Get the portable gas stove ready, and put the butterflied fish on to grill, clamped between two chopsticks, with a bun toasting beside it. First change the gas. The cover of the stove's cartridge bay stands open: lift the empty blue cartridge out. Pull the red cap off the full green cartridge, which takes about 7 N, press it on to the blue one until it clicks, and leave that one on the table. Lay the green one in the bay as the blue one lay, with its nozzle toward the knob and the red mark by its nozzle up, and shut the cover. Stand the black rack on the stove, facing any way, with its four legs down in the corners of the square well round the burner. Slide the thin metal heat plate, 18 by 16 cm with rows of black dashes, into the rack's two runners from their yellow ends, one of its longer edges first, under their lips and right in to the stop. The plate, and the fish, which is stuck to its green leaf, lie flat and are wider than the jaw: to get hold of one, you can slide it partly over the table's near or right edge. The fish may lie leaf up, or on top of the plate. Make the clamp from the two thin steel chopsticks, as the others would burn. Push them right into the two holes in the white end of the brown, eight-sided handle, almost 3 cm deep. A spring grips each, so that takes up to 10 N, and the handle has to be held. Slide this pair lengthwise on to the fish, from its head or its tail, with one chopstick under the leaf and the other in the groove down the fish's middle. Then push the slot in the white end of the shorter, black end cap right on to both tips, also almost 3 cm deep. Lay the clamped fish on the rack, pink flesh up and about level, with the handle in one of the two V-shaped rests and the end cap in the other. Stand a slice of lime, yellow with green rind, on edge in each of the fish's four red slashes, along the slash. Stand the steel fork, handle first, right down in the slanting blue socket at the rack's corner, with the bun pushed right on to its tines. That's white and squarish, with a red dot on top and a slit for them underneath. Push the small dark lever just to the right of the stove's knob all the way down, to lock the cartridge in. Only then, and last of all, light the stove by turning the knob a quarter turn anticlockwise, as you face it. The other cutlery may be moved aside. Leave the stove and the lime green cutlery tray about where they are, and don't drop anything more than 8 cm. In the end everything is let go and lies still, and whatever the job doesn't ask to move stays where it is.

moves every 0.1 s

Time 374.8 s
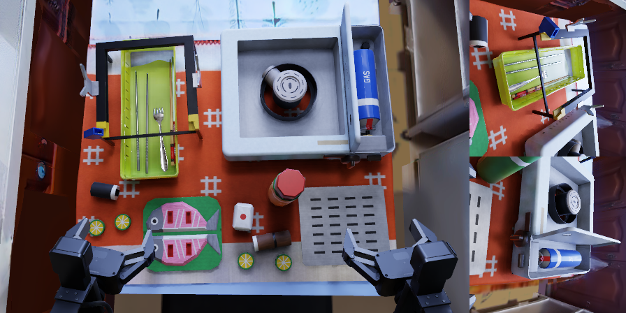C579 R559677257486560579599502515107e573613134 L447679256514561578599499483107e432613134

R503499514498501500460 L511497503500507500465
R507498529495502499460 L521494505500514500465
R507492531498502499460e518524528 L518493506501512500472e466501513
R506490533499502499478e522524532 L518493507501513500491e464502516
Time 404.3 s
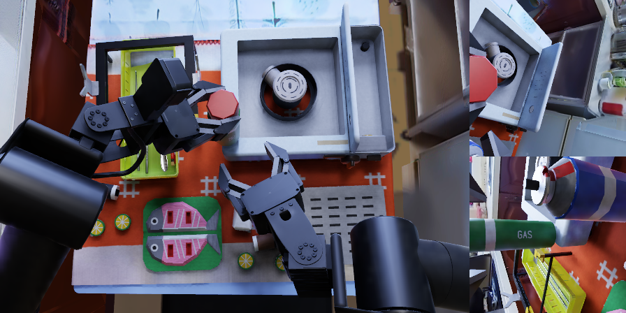C579 R501657281462555574411499455071e604620224 L495648298574557536544500410046e416635209

R493499513
R494498511
R496498510
R496498509
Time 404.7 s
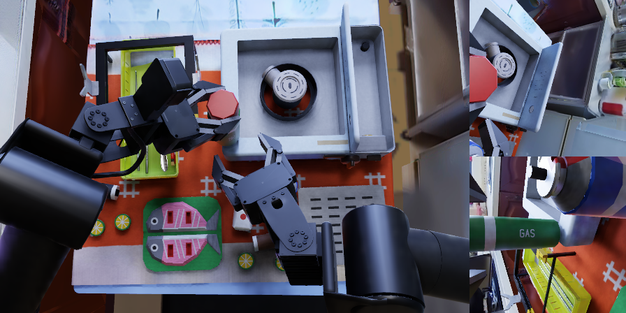C579 R499658284462555574411499455071e602621226 L495648298574557536544500410046e416635209

R496498509
R496498508
R497498508
R498498506501500499500
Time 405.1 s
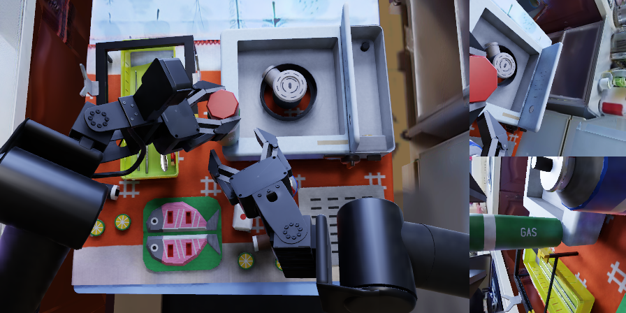C579 R497658286462555574411500455071e600621227 L495648298574557536544500410046e416635209

R499498504
R500497503
R500498502
R500498502
R501498502
R501498502
R501498502
R501498502
R501498502
R501498502
R501499502
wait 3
R497504508
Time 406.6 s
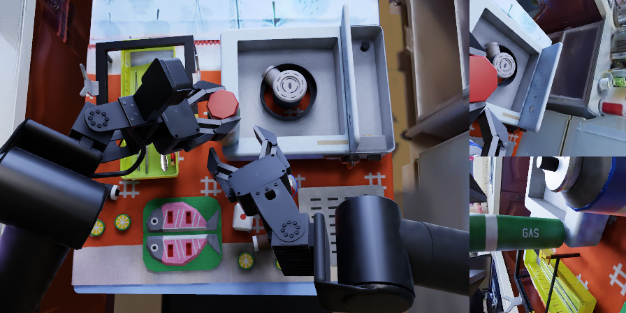C579 R497658288462555575411501455071e599621228 L495648298574557536544500410046e416635209

R494510516
R495507512
R495506510
R494506511
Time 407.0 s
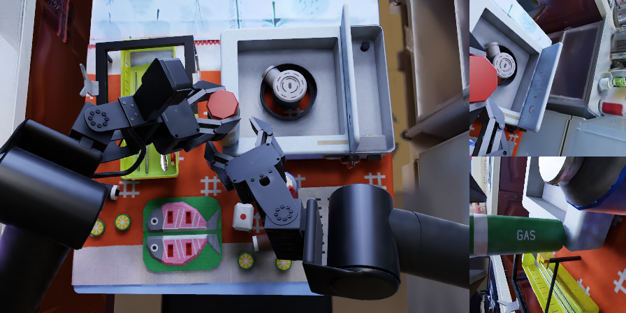C579 R495662293463555575411501455071e597622230 L495648298574557536544500410046e416635209

R494507511
R496504506
R496503505
R496504505
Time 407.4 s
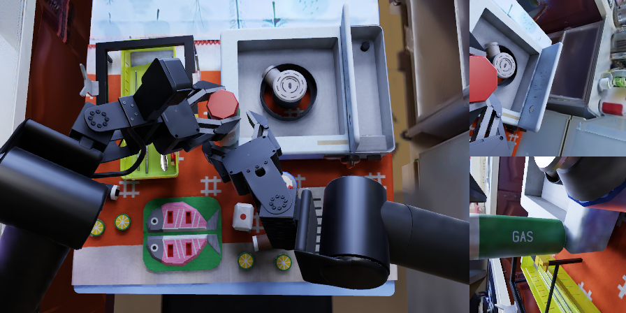C579 R494663296463555575411501455071e595622231 L495648298574557536544500410046e416635209

R496504506
R496503505
R496503505
R496503504
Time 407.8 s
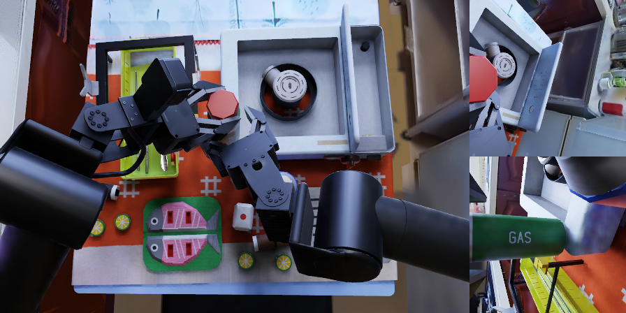C579 R493665298463555575411501455071e593623232 L495648298574557536544500410046e416635209

R497503503
R498501502501500501460
R498500501501500501460
R499501499500500500460
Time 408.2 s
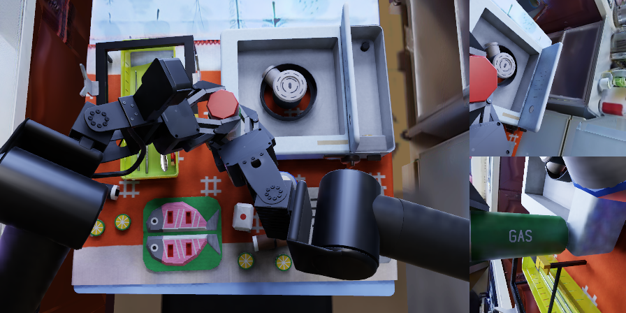C579 R493665299462554575411500455052e593623232 L495648298574557536544500410046e416635209

R499502498499500500460
R499502499499500500460
R499502499500500500460
R500502499
